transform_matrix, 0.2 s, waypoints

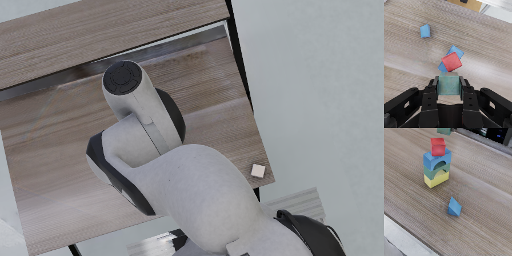R 302 66 155, -11 -3 -99, -30 95 1, 29. Camera 46 40 1364, 19 -6 -98, -29 -96 0
matrix: -0.948 -0.299 -0.108 0.302 -0.297 0.954 -0.028 0.066 0.112 0.005 -0.994 0.155; gripper: 0.029

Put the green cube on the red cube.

matrix: -0.961 -0.258 -0.101 0.269 -0.257 0.966 -0.025 0.061 0.104 0.002 -0.995 0.155; gripper: 0.000
